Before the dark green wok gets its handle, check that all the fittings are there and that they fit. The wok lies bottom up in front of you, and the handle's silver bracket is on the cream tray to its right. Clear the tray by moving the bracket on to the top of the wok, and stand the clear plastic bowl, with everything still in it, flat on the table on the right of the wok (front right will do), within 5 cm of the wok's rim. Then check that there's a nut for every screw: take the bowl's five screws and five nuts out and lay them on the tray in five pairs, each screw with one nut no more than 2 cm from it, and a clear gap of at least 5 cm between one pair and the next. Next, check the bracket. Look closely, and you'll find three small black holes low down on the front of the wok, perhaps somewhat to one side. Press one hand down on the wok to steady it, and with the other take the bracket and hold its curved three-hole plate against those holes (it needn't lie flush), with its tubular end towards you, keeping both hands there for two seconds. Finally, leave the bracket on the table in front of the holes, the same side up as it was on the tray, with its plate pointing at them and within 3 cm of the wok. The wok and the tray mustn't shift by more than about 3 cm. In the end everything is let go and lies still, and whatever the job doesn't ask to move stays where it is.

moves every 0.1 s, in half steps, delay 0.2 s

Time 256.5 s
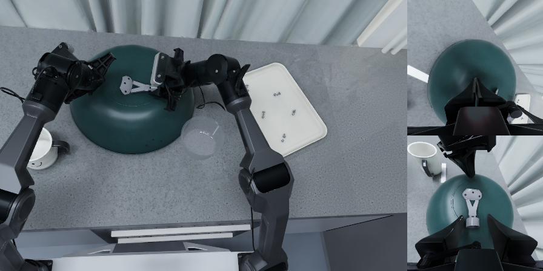C565 R494683360433571521509479597050 L459690362513587548568457560000

R500488496500500500466 L500558500493500501500
R502470490500502500484 L500572496490500502500
R512482470496516500500 L501570494488500503500
R519496447494528499500 L502570492485500504500
R523510433497538501500 L501570489483500503500
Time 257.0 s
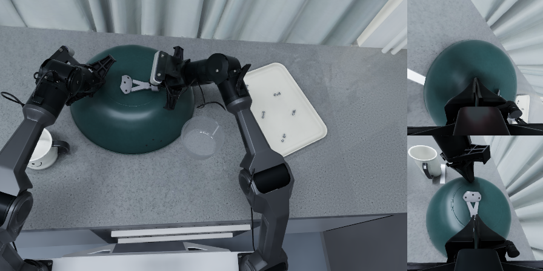C565 R494680358433570523511479597000 L459690363514584553567453557000

R526518432501544503500 L501570489481502502500
R528522436505546504500 L501570489481502502500
R528524436505546503500 L501570489480500504500
R527522438508544502500 L501570489480500504500
R527522438509542500500 L501570489480500504500
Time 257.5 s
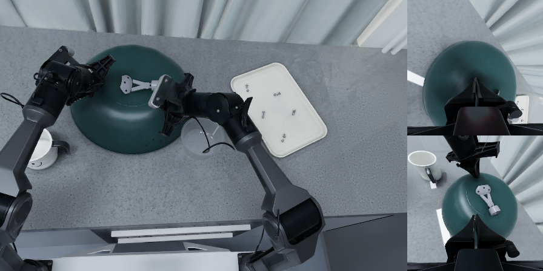C565 R498681341440569541538480590000 L459690363513583553567453557000

R524526440512540499500 L501570489481502502500
R519526442514538498500 L501570489481502502500
R515528445520536496500 L501570489480500504500
R511528448521536497500 L501570489480500504500
R511526450521538499500 L501570489481500502500
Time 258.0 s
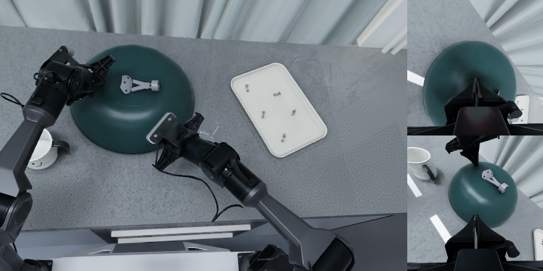C565 R503685322454567558562478575000 L459690363513583553567453557000

R515526450519540498500 L501570489481500502500
R523534451518544500500 L501570489480500504500
R529538454519548498500 L501570489480500504500
R524526483519534493500 L501570489480500504500
R521532499520526492500 L501570489481502502500
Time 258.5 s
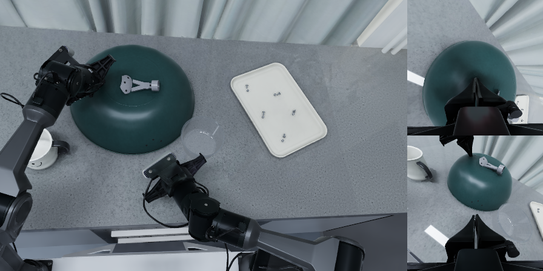C565 R505691305469563571582480553000 L459690363513583553567453557000

R516544508519518487500 L501570489481502502500
R515550510518518484500 L501570489480500504500
R514542513521514483500 L501570489480500504500
R513526519522510482500 L501570489481500502500
R513518524525506481500 L501570489480502504500
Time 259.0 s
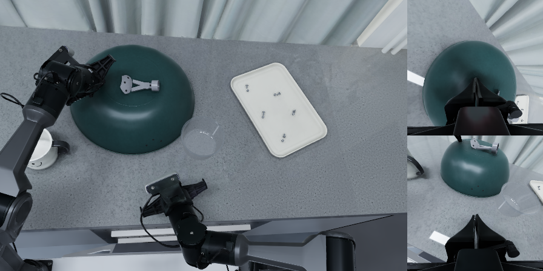C565 R507700299476564573590487541000 L459690363513583553567453557000

R513516528523504480500 L501570489480500504500
R514514531523504480500 L501568489481500502500
R513514533523502480500 L501570489480500504500
R511512532523500480500 L501570489480502504500
R510514531523500480500 L501570489480500504500
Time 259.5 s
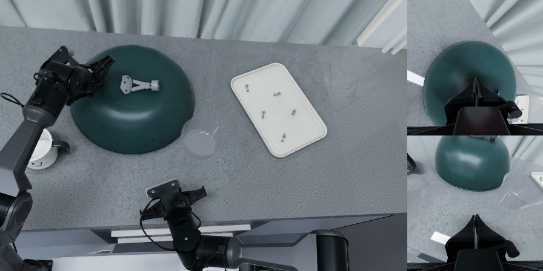C565 R508705298479565573592488537000 L459690363513583553567453557000

R510514531523500480500 L501570489481500502500
R510508531523498480500 L501570489480500504500
R510500531525498481500 L501570489480500504500
R509496533525498481500 L501568489480500504500
R509496533526498479500 L501570489481502502500
